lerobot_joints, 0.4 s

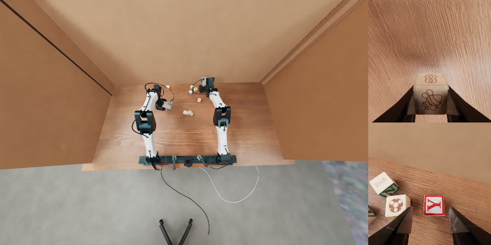R joints 8 153 131 -20 -8 -5, 675 -148 58, 70 22 -68, 28 -96 -1, 46. L joints -3 132 110 -68 11 104, 446 206 55, -1 -19 -98, -96 27 -4, 32. Camera 27 36 906, 32 -1 -95, -1 -100 1
{"right_j1.pos": 7.6, "right_j2.pos": 153.4, "right_j3.pos": 131.3, "right_j4.pos": -20.4, "right_j5.pos": -8.5, "right_j6.pos": -5.2, "right_grip.pos": 49, "left_j1.pos": -3.2, "left_j2.pos": 132.2, "left_j3.pos": 110.4, "left_j4.pos": -68.1, "left_j5.pos": 10.7, "left_j6.pos": 104.4, "left_grip.pos": 34}

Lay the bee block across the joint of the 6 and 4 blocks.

{"right_j1.pos": 7.6, "right_j2.pos": 153.4, "right_j3.pos": 131.1, "right_j4.pos": -20.0, "right_j5.pos": -8.1, "right_j6.pos": -5.0, "right_grip.pos": 48, "left_j1.pos": -9.4, "left_j2.pos": 128.3, "left_j3.pos": 108.2, "left_j4.pos": -66.7, "left_j5.pos": 11.5, "left_j6.pos": 97.6, "left_grip.pos": 17}
